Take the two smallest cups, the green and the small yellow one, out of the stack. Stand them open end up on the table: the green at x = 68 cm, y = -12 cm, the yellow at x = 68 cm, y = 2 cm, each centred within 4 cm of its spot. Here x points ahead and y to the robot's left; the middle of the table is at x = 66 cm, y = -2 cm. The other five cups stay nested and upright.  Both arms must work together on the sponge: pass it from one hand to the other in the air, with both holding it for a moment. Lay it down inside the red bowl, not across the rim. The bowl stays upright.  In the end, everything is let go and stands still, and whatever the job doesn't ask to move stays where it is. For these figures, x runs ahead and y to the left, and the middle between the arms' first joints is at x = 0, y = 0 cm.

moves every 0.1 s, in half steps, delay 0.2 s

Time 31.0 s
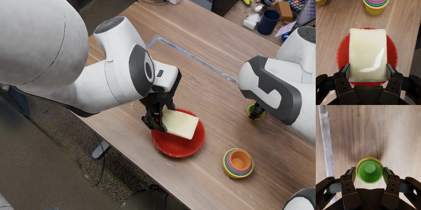C559 R580684353497600501439499421051e555572247 L507667336539590483463499407063e441530273

R509508515498504494490
R509506515498504494490
R509502511499504496490
R506498508
R504494502
R503494498
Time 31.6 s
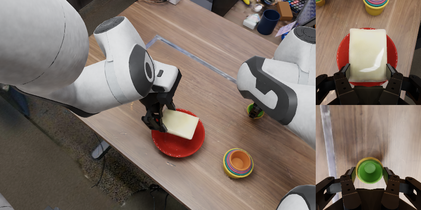C559 R581685355499600501438500422051e555575248 L507667336539590483463499407063e441530273

R502496496
R499498496
R498500497
R498500497
R498500497
R498500497
R498500497
R498500497
R498500497
R498500497
R498500497
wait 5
R500496500
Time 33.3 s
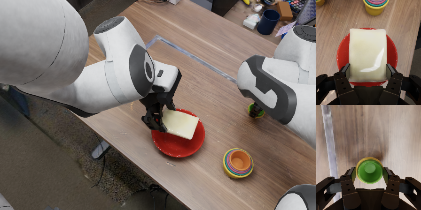C559 R581685355500600500437500422051e554575248 L507667336539590483463499407063e441530273

R500496500500500500519
R500496500500500500519
R500496500500500500518
R500496500500500500510
hold
hold
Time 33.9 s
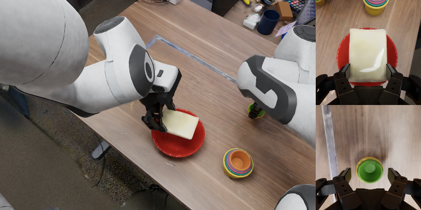C559 R581685355500600500437500422070e554575248 L507667336539590483463499407063e441530273

hold
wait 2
R500500497500500500464
R500500497500500500464
R499500498500500500468
R500500500500500500478
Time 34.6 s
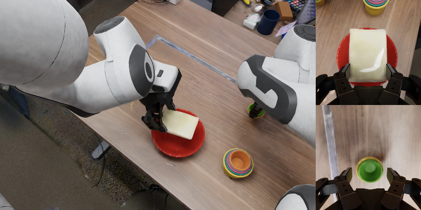C559 R581684355500600500437500422061e554575248 L507667336539590483463499407063e441530273

R500500500500500500487
R499504498500500500488
R500502500500500500488
R500502500500500500488
hold
R499478496
R498454491
R507422477
R515396463
